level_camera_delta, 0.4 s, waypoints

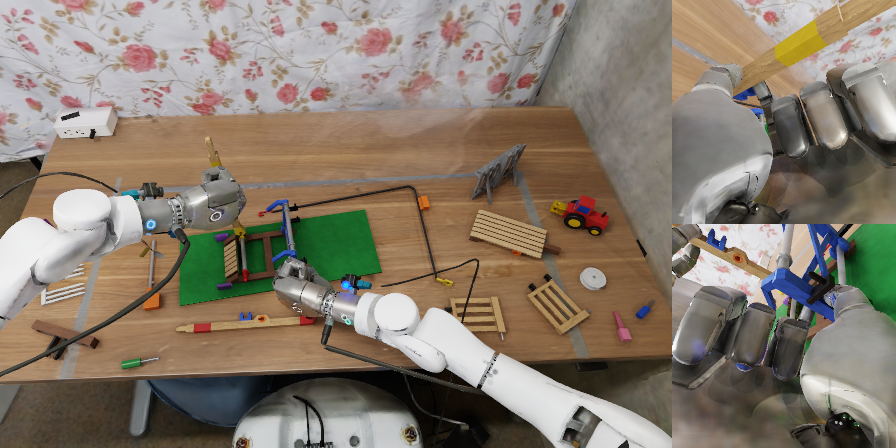R -91 836 468, -20 25 95, 98 10 18, 12, tips -39 -155 236, -39 -174 237, -19 -147 138, 2 -149 134, 22 -157 126. L -223 693 560, -10 31 94, 99 -6 13, 13, tips -67 158 223, -68 180 224, -35 155 127, -17 158 124, 2 165 116. Camera 896, 0 83 56, 100 0 0

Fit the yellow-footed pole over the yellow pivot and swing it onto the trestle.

R500500500500500500488t500500500r500500500 L501499497501499500487t500500500i500500500
